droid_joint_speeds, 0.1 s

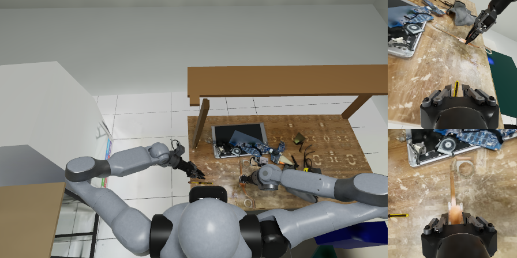R joints -95 -26 33 136 146 -12 30, 300 -227 54, 22 19 -96, -8 -97 -21, 33. L joints -21 -38 82 -106 -74 24 32, 329 -18 60, -20 -74 -64, -91 -11 40, 24. Camera -80 31 1254, 51 0 -86, -1 -100 -1

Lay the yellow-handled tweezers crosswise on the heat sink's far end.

[-0.63, -0.45, 0.61, -0.04, 0.27, 0.30, 0.60, 1.00, -0.14, 0.03, 0.10, -0.25, 0.49, 0.02, -0.15, 0.73]
